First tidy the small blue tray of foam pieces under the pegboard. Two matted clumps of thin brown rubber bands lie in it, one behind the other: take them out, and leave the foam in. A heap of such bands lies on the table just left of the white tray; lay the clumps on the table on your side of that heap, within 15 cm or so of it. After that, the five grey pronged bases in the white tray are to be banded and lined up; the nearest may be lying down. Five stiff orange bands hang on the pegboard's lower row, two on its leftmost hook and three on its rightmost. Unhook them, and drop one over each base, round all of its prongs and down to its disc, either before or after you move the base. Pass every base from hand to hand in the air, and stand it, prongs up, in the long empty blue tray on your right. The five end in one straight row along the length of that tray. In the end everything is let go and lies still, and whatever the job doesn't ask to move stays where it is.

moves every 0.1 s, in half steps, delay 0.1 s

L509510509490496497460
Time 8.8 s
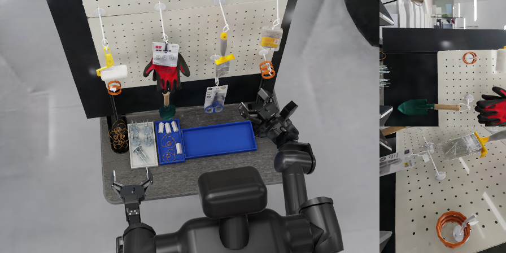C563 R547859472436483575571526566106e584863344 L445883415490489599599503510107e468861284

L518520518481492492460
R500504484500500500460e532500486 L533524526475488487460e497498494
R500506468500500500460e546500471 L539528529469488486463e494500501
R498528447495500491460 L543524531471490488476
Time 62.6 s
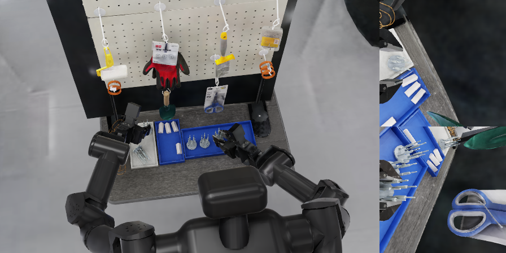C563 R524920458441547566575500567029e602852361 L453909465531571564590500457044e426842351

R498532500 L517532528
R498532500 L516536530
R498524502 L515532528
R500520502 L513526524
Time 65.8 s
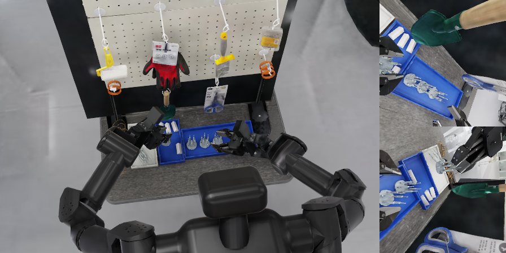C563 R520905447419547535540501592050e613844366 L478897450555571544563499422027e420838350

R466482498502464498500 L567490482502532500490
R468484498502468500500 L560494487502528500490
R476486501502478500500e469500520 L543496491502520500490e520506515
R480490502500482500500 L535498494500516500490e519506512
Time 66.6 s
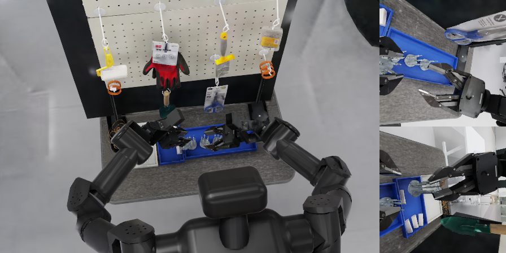C563 R511902445412547504505501600050e603842375 L496896445566571525536500407027e425837356

R490494501502494500500 L514498500
R490494499500490500500 L514498500502506498490
R486494498500486500500 L516498498502508500490
R484490500500486500500 L516498498500508500490
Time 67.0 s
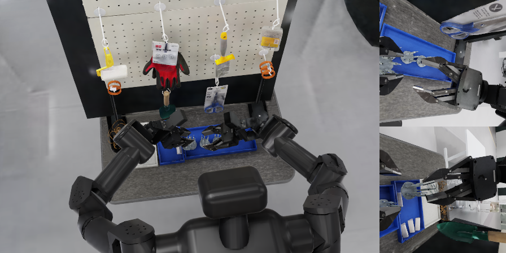C563 R510901444412547498498500600050e600842377 L498896444567571523532500405027e426837357

R484492498500488500500 L516496500500506500490
R490494501502494500500 L508500501
R494496501 L506500501
hold
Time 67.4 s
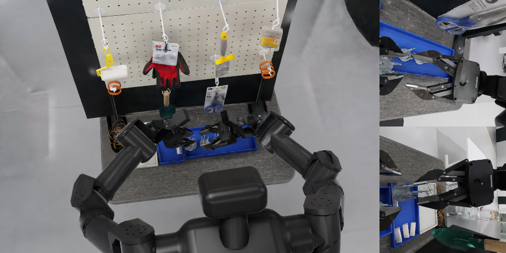C563 R508900444412547493492500600050e596841379 L500896444567571520529500404027e427837358

L504498500
L504498500
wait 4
R484506498502500504500
R468514498503500510500
R456522495501500510500
R455528492499500508500
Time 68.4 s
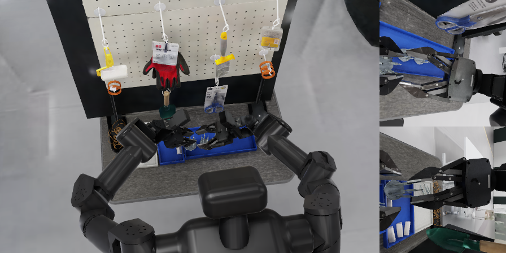C563 R504901444410543494492497600050e591842380 L500896444567571520529500404027e427837358

R457522493
R462518495
R480506500500500500460
R494502499500500500460
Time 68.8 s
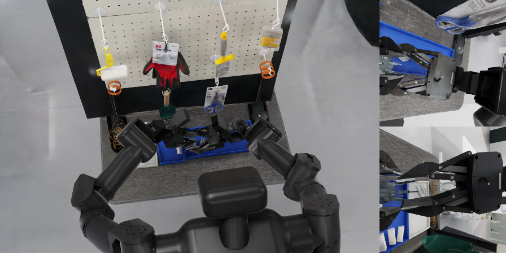C563 R496905443409541494492497600045e581843380 L500896444567571520529500404027e427837358

R502502500500500498461
R502502500500500498472
R502502500500500500472
R502502500500500500472
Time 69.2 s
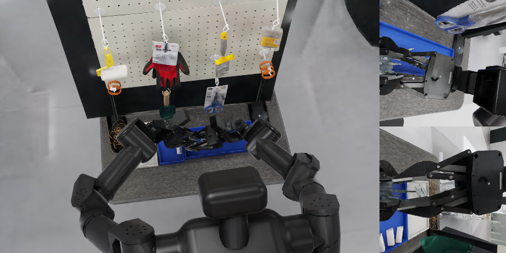C563 R495905443409541494492497600029e580843380 L501896444567571520529500404026e427837358

L500500500500500500519
L500500500500500500519
L500500500500500500517
L500500500500500500505
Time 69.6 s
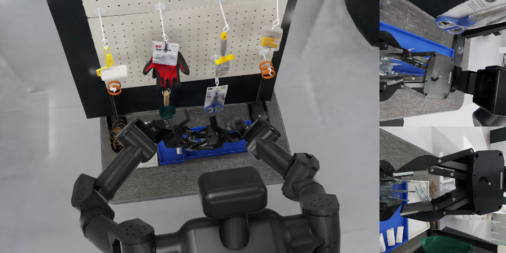C563 R496905443409541494492497600029e580843380 L501896444567571520529500404041e427837358

hold
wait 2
L488488497
L477476493
R512500501 L449472490503506506500
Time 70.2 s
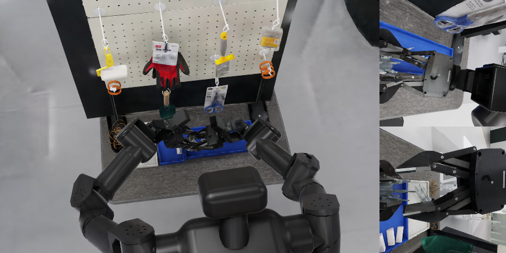C563 R496905443409541494492497600029e581843380 L500894443568571520529500404044e425836358

R522500501 L435474488508510513500
R539500507498510500490 L434494492513516524500
R549500512498518500490 L444514493515520528500
R553504512498524498490 L450524494515522528500
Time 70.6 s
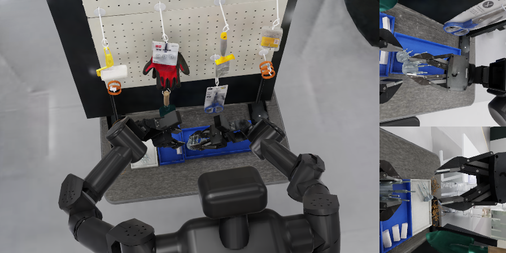C563 R500905444409541497496497600029e586843379 L489891441561577520519510402044e419832355

R549506512498528498490 L448528494514522530500
R545502512498528500490 L450528496514522530500
R547504512496528500490 L450528496513522530500
R545504513496530500490 L450528496513522530500
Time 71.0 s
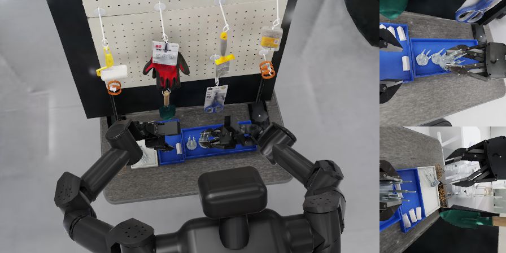C563 R510905448411542515516498599029e599845373 L480896441548586520500523403044e416828355

R545504512498530498490 L450528498511524529500
R545504512498528498490 L454530498509524529500
R545502512498528500490 L454530500509524529500
R545502513498530500490 L456530499509524529505
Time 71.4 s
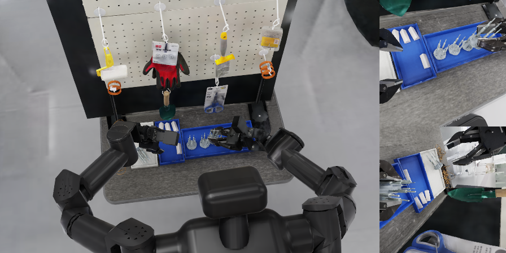C563 R518906451416544531534499594029e607846368 L472900440535592520480528406044e415826356

R543504511496530498490 L456530499506524531505
R543504511496528498490 L458530499504524531500
R543502511498528500490 L464530502505526529500
R545506513498528500490 L468530502505526529500
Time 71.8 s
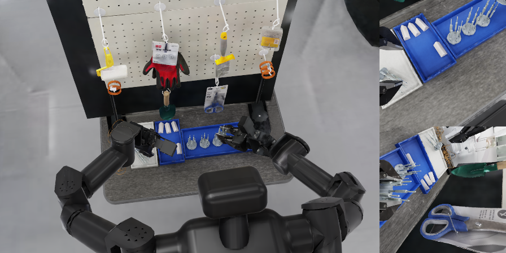C563 R528906455426545549555500583029e613846363 L463907440516596520455526415048e415824358

R543512511496528498490 L468532502502526531500
R539526515498528498490 L469530502503526529500
R531534512498524500490 L471526503503522527500e515506510
R518532504498514500490 L480518502500514518500e511508505
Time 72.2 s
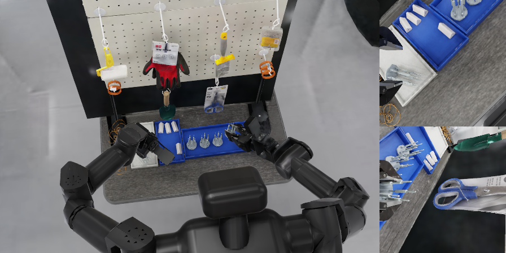C563 R536909459438546563571499571029e615847359 L457912441500598522435517426048e418823361

R506526503498506502490 L488518501498512514500
R500526504 L483516504500512514500
R498528502500502500490 L484516500500512514500
R496522502 L486512500501508512500
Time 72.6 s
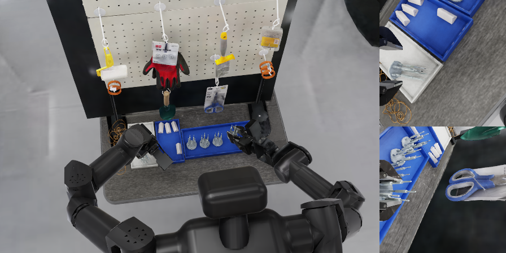C563 R538915460441547565574500567029e612849358 L455916441492597522427509433048e420824363

R496516502500502500490 L490510501501506510500
R496512502 L488510503501508510500
R496510503 L488512501501510512500
R496512503 L486512502501510512500
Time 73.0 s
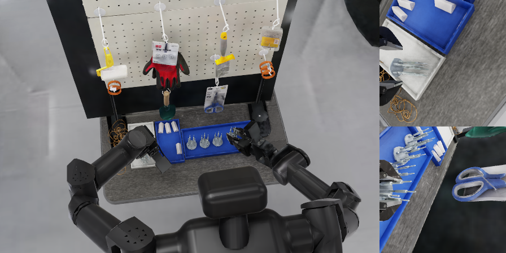C563 R538918460441547566575500567029e610850358 L453918442486596524422504438048e421824364

R496510502 L490510501499508510500
R496504500 L492506501499504506500
L496502502
R496500502 L494502499
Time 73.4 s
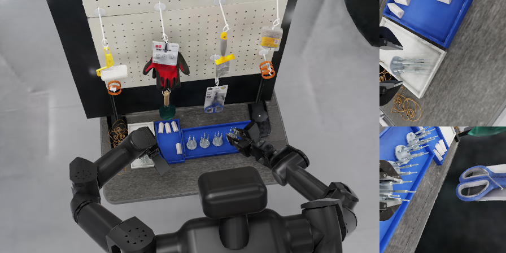C563 R538920460441547566575500567029e608851359 L452919442483596524419500441048e422824365

R496500502 L496502500
R496498502 L496502500
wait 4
R498514502 L498512504
R498526504500500498490 L495524505
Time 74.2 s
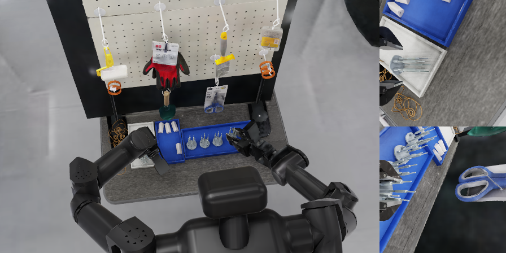C563 R538920460441547566575500567029e607851359 L451920442482595524419500441048e423824365

R500534504 L495536505
R500530504500500498490 L495540507
R500524502 L495538507
R498520502 L495532505500498500500
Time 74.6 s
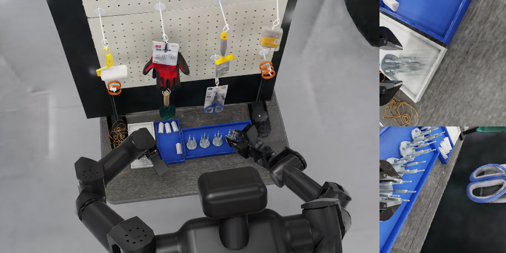C563 R538926461442547566574498567029e603852360 L450926444482595524419500441048e427827367

R500510502 L496528503
R500504500 L498526504
R502500500500500500516 L500516502498500500460
R502500500500500500516 L502506500498500500460
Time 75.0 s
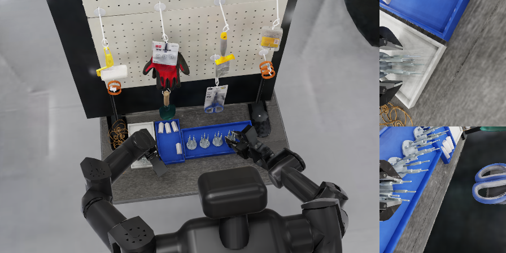C563 R537927461442548566574498567030e601853361 L449931445482595524420500441043e431829368

R502500500500500500514 L502500500500500500463
L502500500500500500472
L502500498500500500472
L502500498500500500472
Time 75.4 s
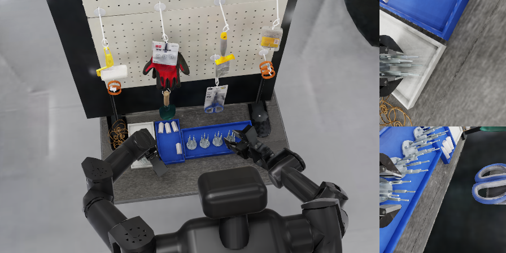C563 R537927461442548566574499567044e601853361 L449932445482595524420500440030e432829368

hold
R504498497
R507496495
R510496487 L500482498
